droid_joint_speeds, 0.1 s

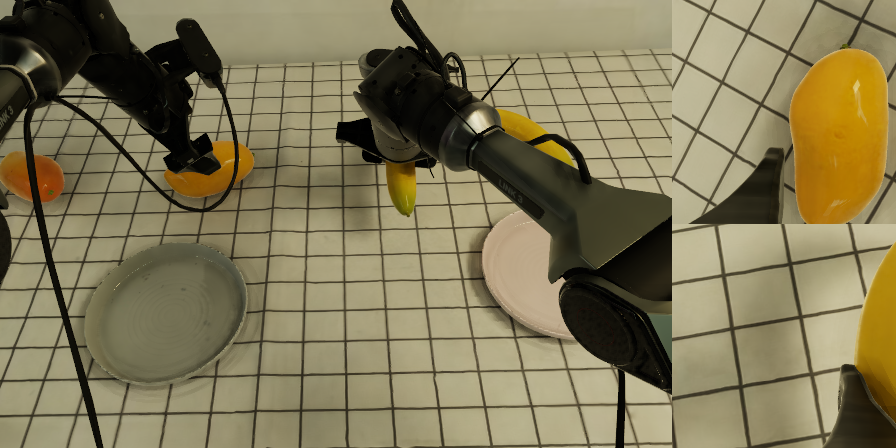R joints 33 142 -133 -23 61 53, 532 -33 77, 51 -9 -85, -18 -98 -1, 34. L joints -6 126 -115 -14 60 65, 535 222 111, 35 -24 -91, -86 -46 -21, 86. Camera 23 31 579, 62 3 -78, 0 -100 -4

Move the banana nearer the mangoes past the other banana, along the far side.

[-0.01, 0.01, -0.05, 0.01, 0.02, -0.02, 1.00, 0.01, -0.02, 0.00, -0.02, -0.02, 0.03, 0.15]
